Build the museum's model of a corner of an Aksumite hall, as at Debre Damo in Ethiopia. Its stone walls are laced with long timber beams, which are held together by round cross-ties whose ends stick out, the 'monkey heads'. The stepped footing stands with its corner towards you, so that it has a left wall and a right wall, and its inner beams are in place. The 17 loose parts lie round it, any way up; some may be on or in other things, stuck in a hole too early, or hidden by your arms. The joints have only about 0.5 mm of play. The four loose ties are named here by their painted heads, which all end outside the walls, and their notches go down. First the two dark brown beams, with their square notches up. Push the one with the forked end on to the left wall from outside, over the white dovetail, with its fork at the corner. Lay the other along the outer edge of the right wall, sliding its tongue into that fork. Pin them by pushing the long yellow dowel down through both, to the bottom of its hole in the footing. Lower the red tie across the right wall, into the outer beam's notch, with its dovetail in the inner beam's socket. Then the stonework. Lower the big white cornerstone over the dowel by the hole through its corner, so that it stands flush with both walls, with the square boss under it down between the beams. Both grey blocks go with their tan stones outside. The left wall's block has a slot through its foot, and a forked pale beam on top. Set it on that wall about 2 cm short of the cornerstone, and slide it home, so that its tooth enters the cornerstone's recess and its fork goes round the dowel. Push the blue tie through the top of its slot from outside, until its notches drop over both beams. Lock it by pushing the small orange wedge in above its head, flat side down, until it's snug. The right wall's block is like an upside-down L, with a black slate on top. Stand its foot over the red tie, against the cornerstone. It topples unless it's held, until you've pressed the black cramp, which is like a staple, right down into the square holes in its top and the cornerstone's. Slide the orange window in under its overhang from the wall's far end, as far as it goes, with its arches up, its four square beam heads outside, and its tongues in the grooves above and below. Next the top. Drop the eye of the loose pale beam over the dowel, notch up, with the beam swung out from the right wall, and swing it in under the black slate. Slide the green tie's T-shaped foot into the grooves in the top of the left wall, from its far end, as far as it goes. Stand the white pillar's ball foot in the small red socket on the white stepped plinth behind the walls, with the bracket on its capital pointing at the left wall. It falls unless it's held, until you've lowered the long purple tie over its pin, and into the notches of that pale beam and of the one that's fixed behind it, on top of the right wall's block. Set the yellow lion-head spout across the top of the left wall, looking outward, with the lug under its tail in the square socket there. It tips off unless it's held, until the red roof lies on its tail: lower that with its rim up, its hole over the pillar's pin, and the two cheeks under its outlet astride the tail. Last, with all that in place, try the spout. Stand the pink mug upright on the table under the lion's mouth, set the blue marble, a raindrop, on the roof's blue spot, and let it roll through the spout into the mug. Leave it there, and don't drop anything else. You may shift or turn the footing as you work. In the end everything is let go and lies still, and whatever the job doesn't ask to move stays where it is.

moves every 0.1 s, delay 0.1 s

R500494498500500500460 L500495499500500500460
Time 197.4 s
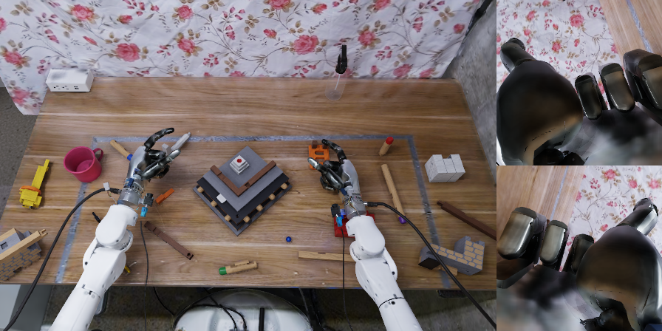C561 R549732391420480556456456422095e584701246 L452719391590478538474543587095e407700251

R500488497500500500460 L500489497500500500460
R501484496500500500470 L499487495500500500470
R501483496500500500489 L498490494500500500489
R502484495500500500495 L498491493499500500495
R502484495 L497491493
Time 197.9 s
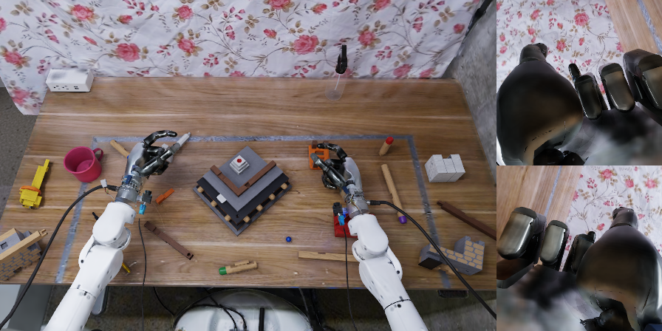C561 R550725389420480556456456422040e588701242 L452712390590477538474542587041e405699249

R502484495 L497491493
R502484495 L497491493
R503484494 L497491492
R503485494 L496491492500500501500
R503485494501499498500 L496492492500501503500
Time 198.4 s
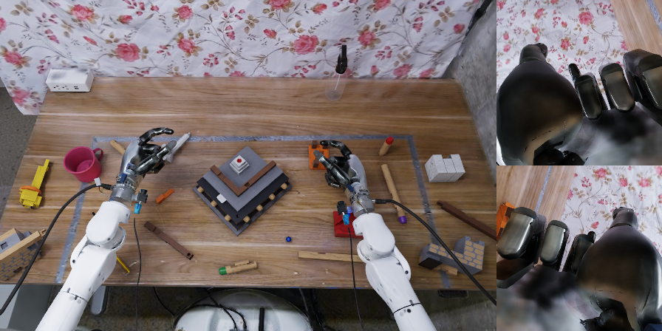C561 R551718387420480556456456422040e592699239 L451705387590477538474542587041e400697246

R503485495501498497500 L496492492500501503500
R505484495500498496500 L495491492500501504500
R505484494500498496500 L494492492499502504500
R505484494501498496500 L493492491500502504500
R505486494500498496500 L493493491500502505500
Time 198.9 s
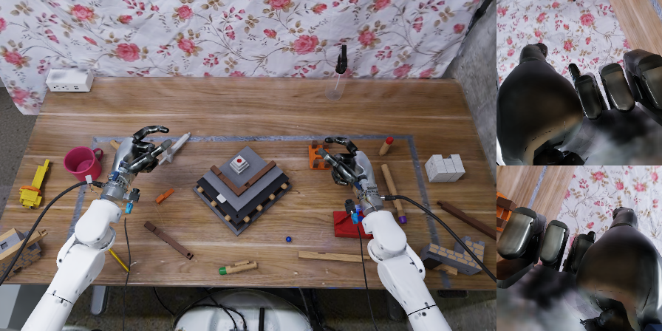C561 R553711384417485554456460420040e598695236 L449700384592482535474540588041e394693243

R505486493500498496500 L493493490500502506500
R505485493501498496500 L492491489500502507500
R505486493501497495500 L487489485500504510500
R505486493500497495500 L484489481500505513500
R508482491500497493500 L479489479501506516500
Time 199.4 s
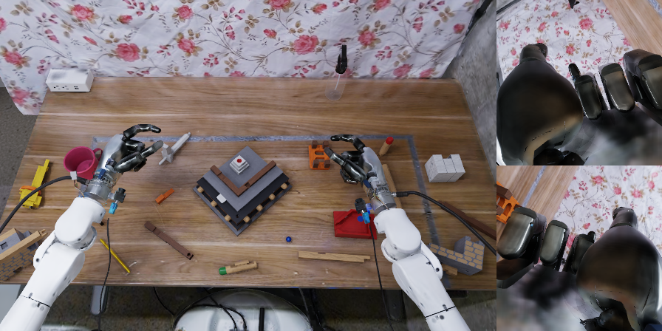C561 R555704381414492550456463418040e605689233 L444693379595495530474535590041e386686240

R509480489500496492500 L479491478501507517500
R514476485501493488500 L479494479501506517500
R517474482501492485500 L481496479501506516500
R515480487501495489500 L488501485500504511500
R514482486501494488500 L486503485499504512500
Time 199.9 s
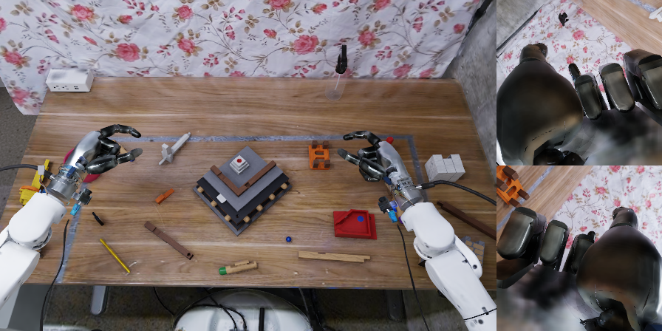C561 R562693375410509542458472414040e616676230 L435688371596518521475525594041e375671235

R516484481500492485500 L484502481500506514500
R522480481501491482500 L479500480501506517500
R522483481502491482500 L479505479500506517500e495486486
R522488481502491482500e507482488 L479507479499506517500e498495486
R524491481501492482500e503491488 L478505480500505515500
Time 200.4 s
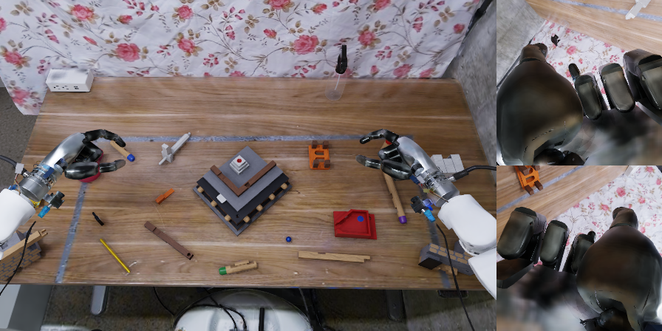C561 R569687364410535527466484407040e622661225 L426687362589544511480516597041e371662230

R524491483501493483500 L479504481501505515500
R524492483501492483500 L480506480500506515500
R523496482501491482500 L481507480500506515500e500500491
R523498483501492482500e500500494 L480506481501506516500e501503492
R522500483501492483500e499504495 L481504482501506514500
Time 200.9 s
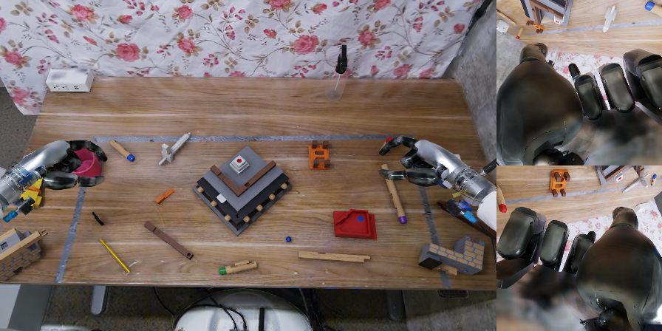C561 R580686354423562513477492403040e624657221 L416688353574567504487508599041e370659226

R520499484502492484500 L482503483501506514500
R520500484502491483500 L482506483501506515500
R520504484501491482500 L483506483501506516500
R519506485501492482500 L483507483501506515500e501502494
R516507486501493484500e499505498 L486506485501505514500e501504495
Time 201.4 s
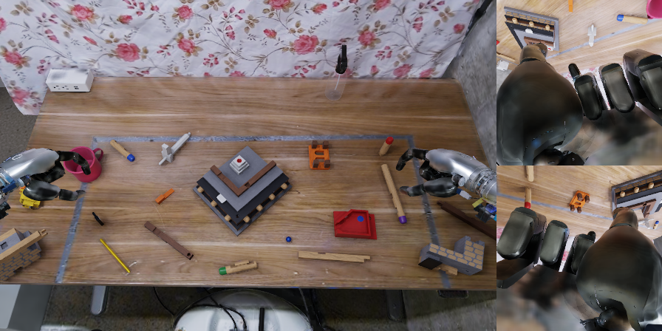C561 R589687346444583504491499400040e624656219 L407690346553585499497503600041e370658223

R510505490501495490500e498508499 L492502491501503509500
R506502493501495492500 L495497494502503507500
R506504493501495491500 L494502493501504508500
R507504493501495491500 L494503492500504507500
R506504494500496493500 L495503493500503506500
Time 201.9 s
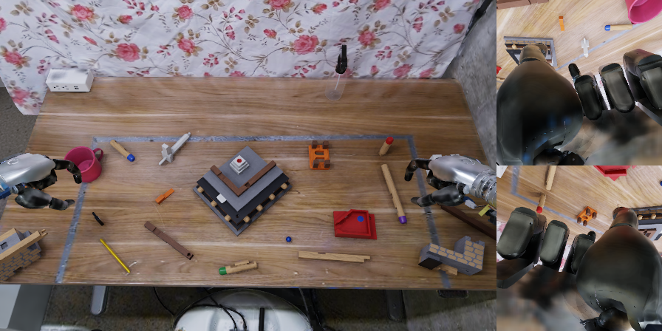C561 R593690341459591500500501400040e624657219 L403691342540592498503500600041e370659222

R504502496500498496500e498507502 L496503496500501504500
R504503497500497494500e498507503 L498504495500502505500
R502503496501495492500 L497504494500503508500e501503500
R502503496501494490500 L497503494500504509500e501503501
R503502496500496491500 L498499497501503507500
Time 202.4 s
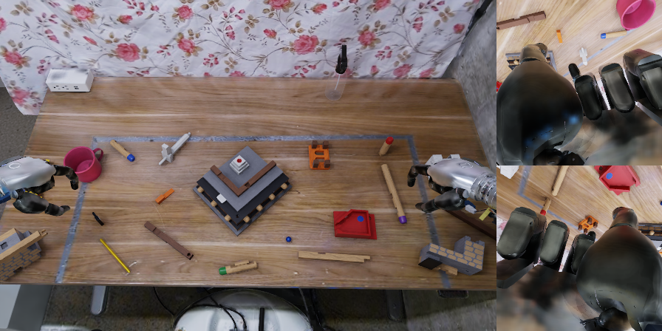C561 R595692339471596498507500400040e624658219 L400693339528596497507501600041e370658221

R501501498500498496500 L500497500501502503500
L501496501
L500497501
L500498501
L500498501
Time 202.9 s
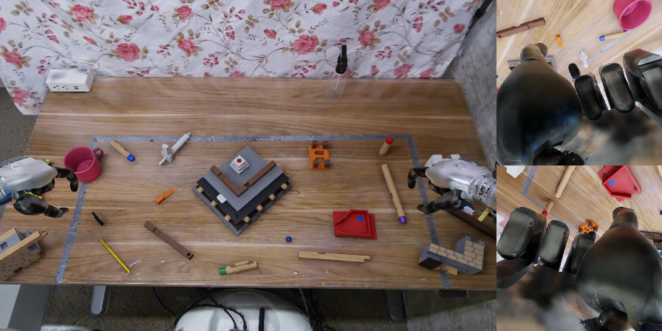C561 R596692339474597498509500400040e624657220 L400693339526597497509501600041e370658222

L500498501
hold
hold
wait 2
L510511499500502503488
L520522499500505505488
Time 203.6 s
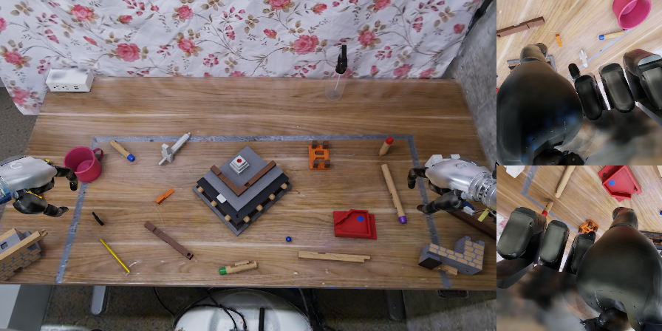C561 R596692339474597498509500400040e624657220 L401693340524597498509500600034e370658222

L526527497499507505495
L526529496499507505500
L527530496499506504500
L527531495499506504500e502508504
L527531495499507504500e503509505
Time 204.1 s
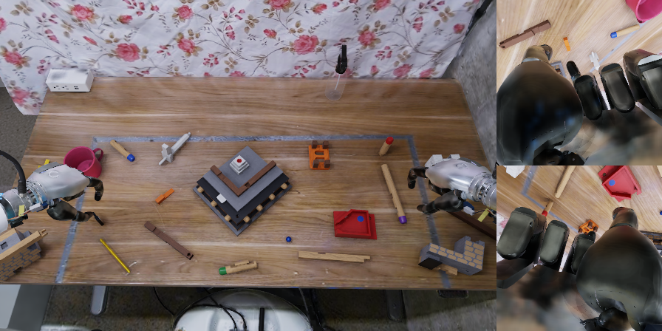C561 R596692339474597498509500400040e624657220 L413707338515599495520502598029e370659224

L528526498501507503500
L527523499501507503500
L528525498501508503500
L527526499501508503500e503509511
L526525498501508503500e505514511
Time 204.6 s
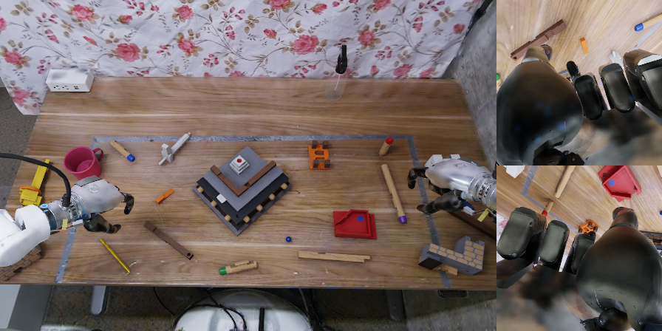C561 R596692339474597498509500400040e624657220 L426721337508600495532503595029e371662228

L528523500502508502500
L529522501503509502500
L528523500502509502500
L527523501502509502500e509520513
L526523501503509502500e511524512
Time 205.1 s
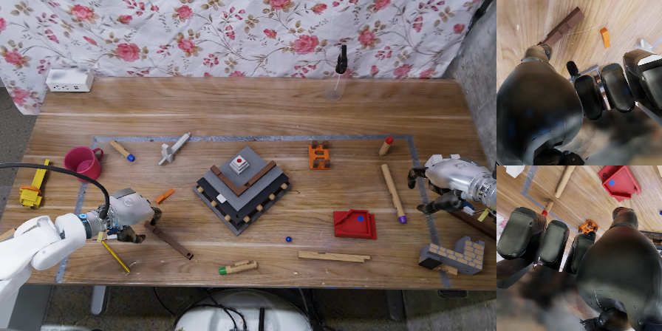C561 R596692339474597498509500400040e624657220 L438735335502600496546502589029e373667233

L526520503503508501500
L518512503502505500500
L513510503501503499500
L510512502501502500500
L510514500501502500500
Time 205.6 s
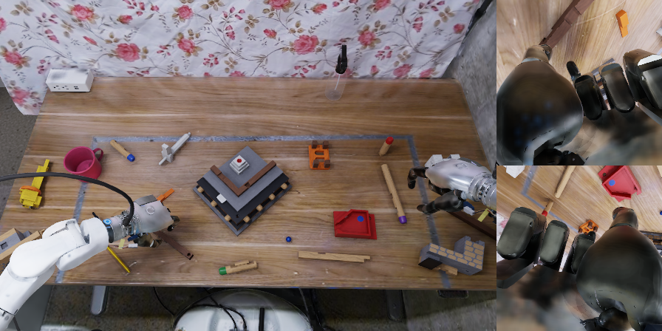C561 R596692339474597498509500400040e624657220 L446743335500600499554501584029e377674237

L509510501501502500500
L507508501
L506506501501502499500
L506506501
L505507500
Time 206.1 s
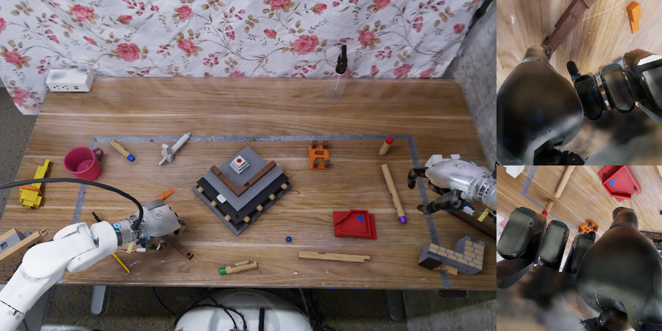C561 R596692339474597498509500400040e624657220 L449748335500600500557500582029e378677238

L505506500500501500500
L505505500
L503502501
L502501501
hold
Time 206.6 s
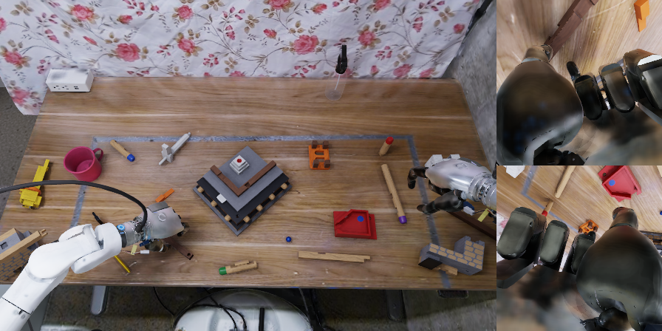C561 R596692339474597498509500400040e624657220 L450750335500600500557500582029e379678238

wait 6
L502505498
L503510496
L503512494
L502509494
L501510493
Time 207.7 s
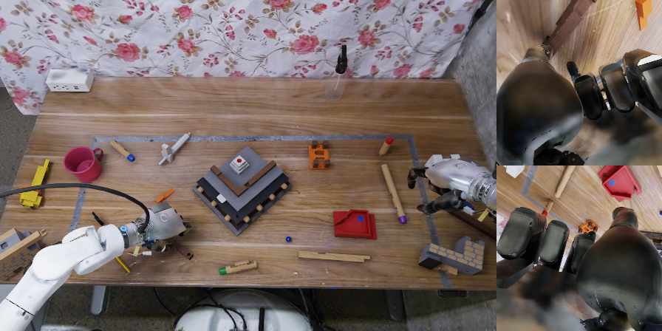C561 R596692339474597498509500400040e624657220 L451752335500600501557499582029e380679238

L501512494
L501513493
L501512494
L500511495
L500510495
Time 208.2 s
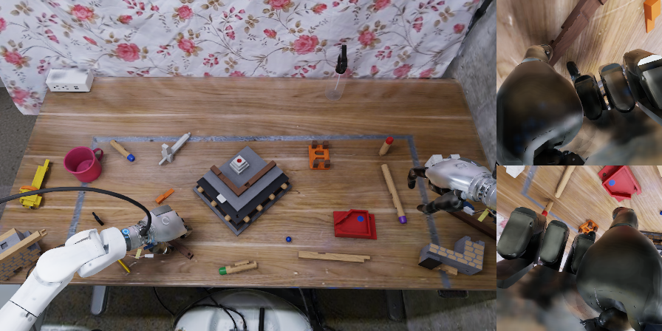C561 R596692339474597498509500400040e624657220 L451755334500600501557499582029e381680238

L500506495
L501504496
L500503496
L500503496
L500503496
L500503496
L500503496
L500502497
L500501498
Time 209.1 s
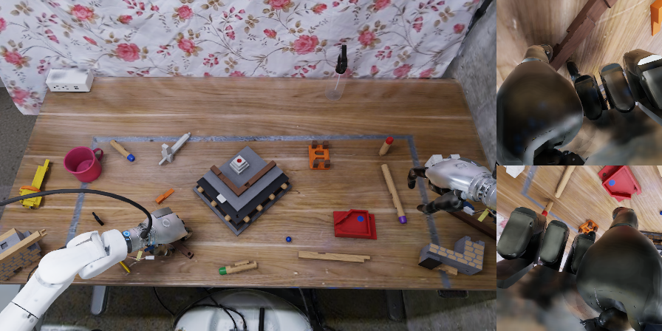C561 R596692339474597498509500400040e624657220 L452757334500600500557500582029e381681238

hold
hold
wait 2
L500500500501500500473
L499500500501500500473
L499501499500500500491
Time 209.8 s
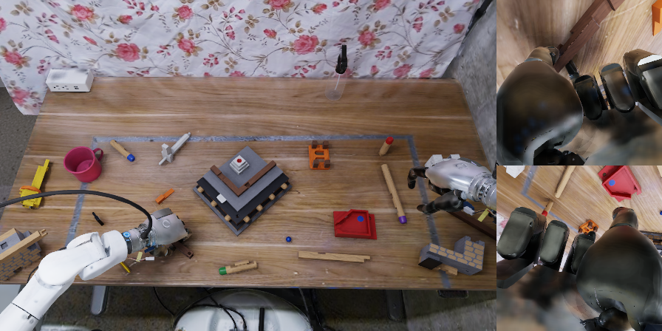C561 R596692339474597498509500400040e624657220 L452757333500600501557499582012e381681237

L499500500500500500491
L500500500500500500491
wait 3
L500490500
L500480500
L500474501
L499474501
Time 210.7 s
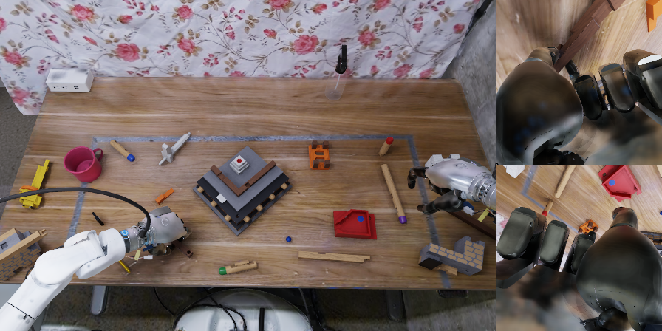C561 R596692339474597498509500400040e624657220 L452751333500600500557499582012e380679237

L500485500
L500495500
hold
hold
hold
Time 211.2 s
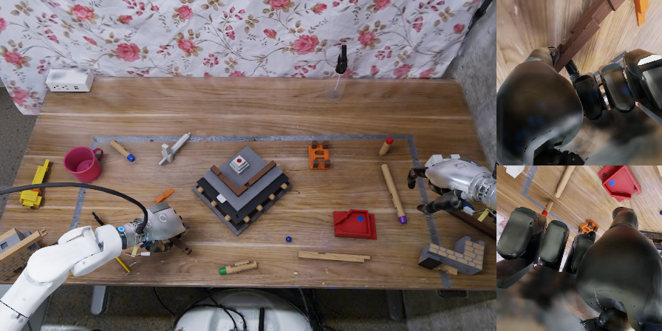C561 R596692339474597498509500400040e624657220 L452747333500600501557499582012e380678239

hold
L513489510501502500491
L526477519501505500491
L535471529503506498491
L533473536505506498491
L530480532504505498491
L530480531504505498491
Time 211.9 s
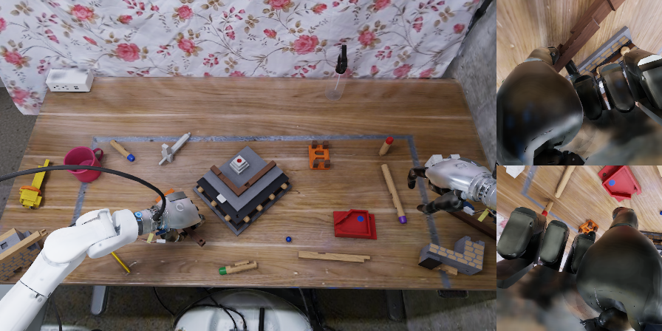C561 R596692339474597498509500400040e624657220 L464742340500600501564499577012e385682249

L531480531504506498491
L531481529504506498491
L527486526503504498491
L522491522503503499491
L518495519502503499491
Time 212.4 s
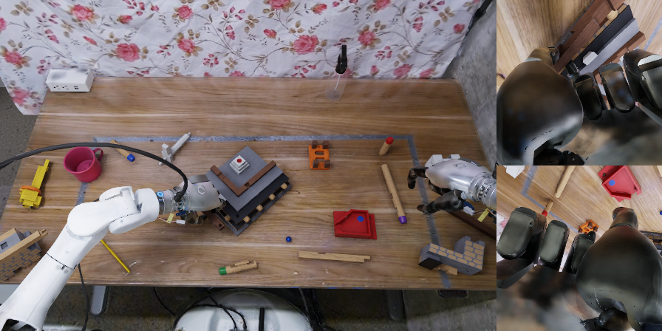C561 R596692339474597498509500400040e624657220 L476739350502600503570496572012e393685261

L516494516502503499491
L513494514
L511493511
L507496508
L504500507
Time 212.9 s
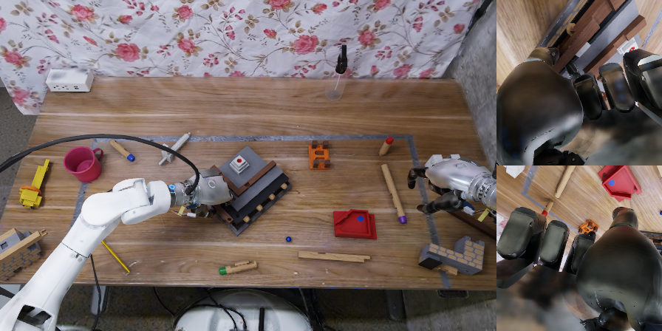C561 R596692339474597498509500400040e624657220 L481739353502600504571495570012e397686265

L503502506
L503500505
L503498505
L503498505
L502497504
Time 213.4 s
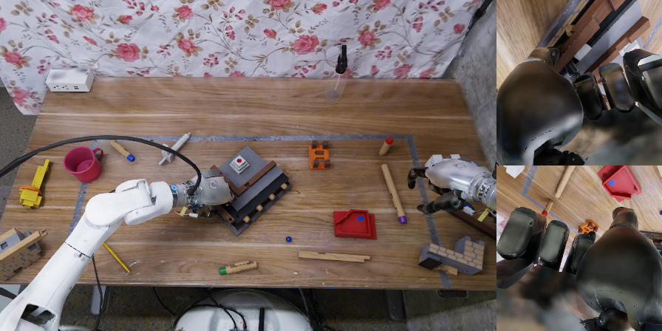C561 R596692339474597498509500400040e624657220 L482742354502600504571495570012e398686266

L502496504
L502495504
L501495504
L502495504
L502495504
L502496504
L501496503
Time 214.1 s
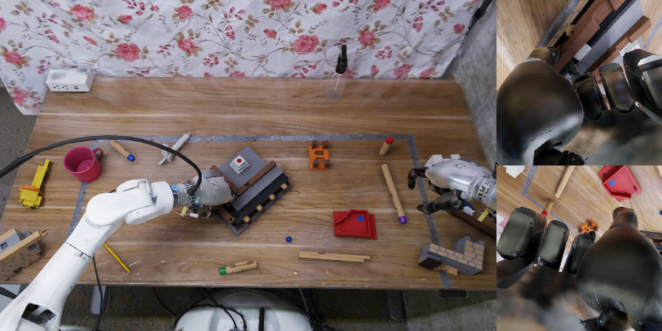C561 R596692339474597498509500400040e624657220 L482742354502600504572495569012e399686266

L501496503
L501496503
L501496503
L501496503
L501496503
L501497503
L501497502
L501497502
L501497502
L501497502
L503498504501500498491
L505500505502500497491
L504500504
L503499501
hold
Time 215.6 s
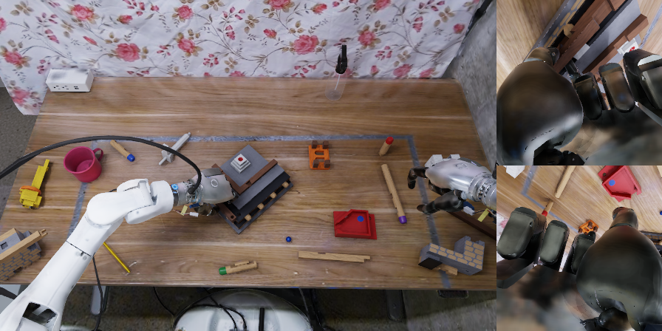C561 R596692339474597498509500400040e624657220 L483741356505600507572492569012e399687266

L500502498
L499502498
L499502498
L499502498
L499502498
L500502498
L500502498
L500502499
L499502499
L499502499
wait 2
L501501500
L502501501
L503501502
L505500503
L505499504
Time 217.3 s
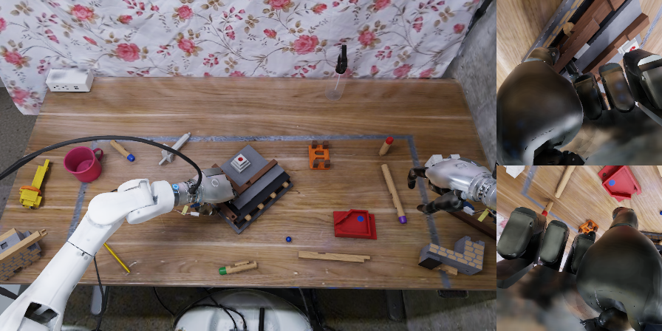C561 R596692339474597498509500400040e624657220 L484742356505600506571492570012e400687267

L504499505
L503499504
L502499503
L501499502
L501499502
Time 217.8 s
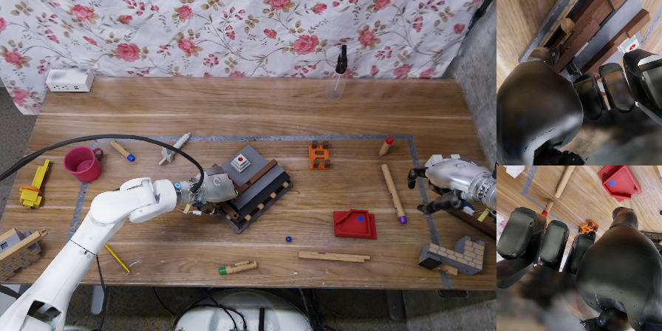C561 R596692339474597498509500400040e624657220 L485742356505600506572492569012e400687267

L501499502
L500499502
L500499502
L501499502
L501499502
L500499502
L500500502
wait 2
L499499500
L497499499
L496499497
L495499495
L496500496
L498501497
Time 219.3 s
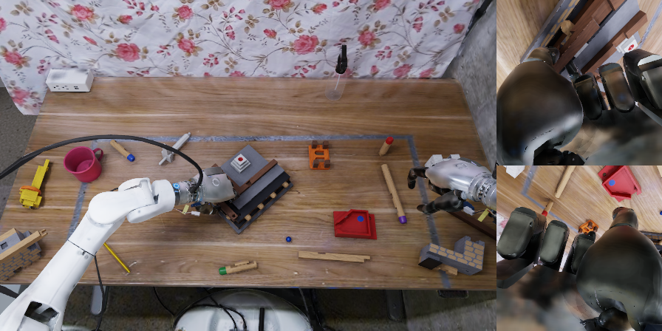C561 R596692339474597498509500400040e624657220 L483741356505600507572492569012e399687267

L500501498
hold
hold
hold
hold
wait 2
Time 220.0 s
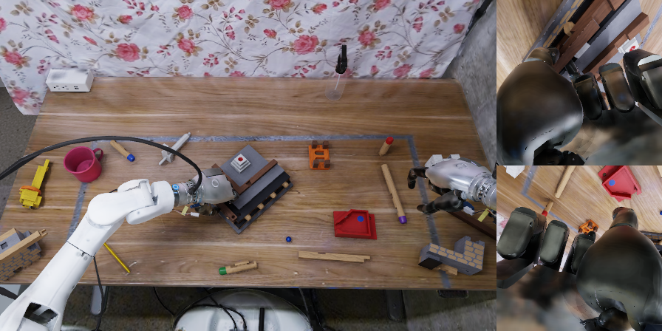C561 R596692339474597498509500400040e624657220 L483742355505600506572492569012e399687266

hold
L501500502
L502500504
L502500503
L501499502
L501499502
L501499502
L501499502
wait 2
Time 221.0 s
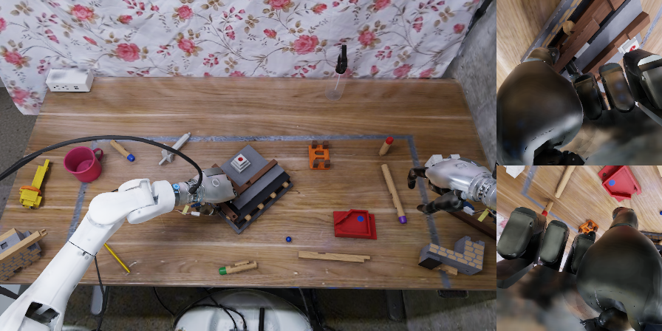C561 R596692339474597498509500400040e624657220 L484742356505600506572492569012e400687267

hold
hold
L499500503
L499500504
L500499503
L501498502
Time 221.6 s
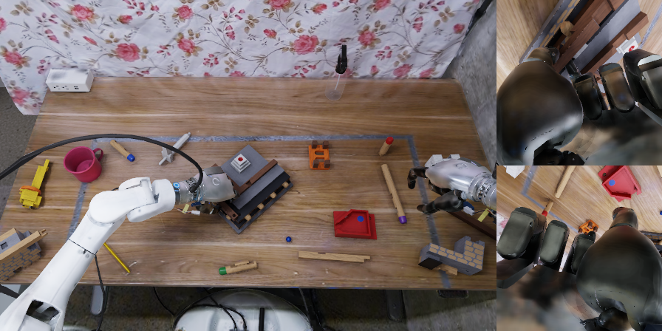C561 R596692339474597498509500400040e624657220 L484742357505600506572492569012e400687267

L501498500
L502498500
L502499499
L503500499
L502500499
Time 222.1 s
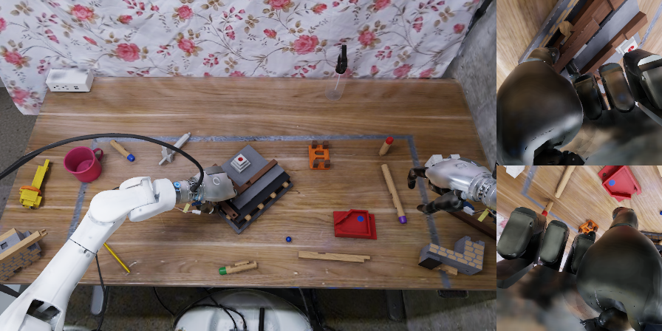C561 R596692339474597498509500400040e624657220 L484742357504600506572492569012e400687268

L502501499
L501501500
L500502500
L500501501
L500500501
L500499501
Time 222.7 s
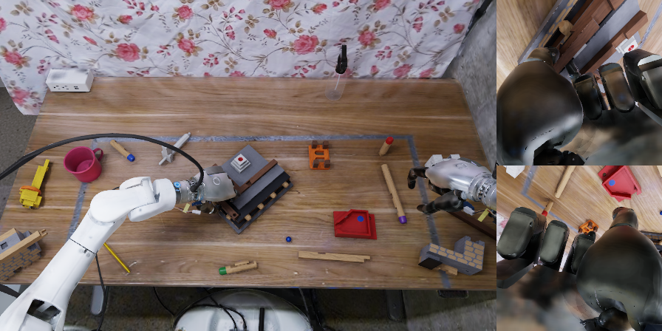C561 R596692339474597498509500400040e624657220 L484742357505600506572492569012e400687268

hold
L501498501
L501498501
L502499500
L502499500
L502500500
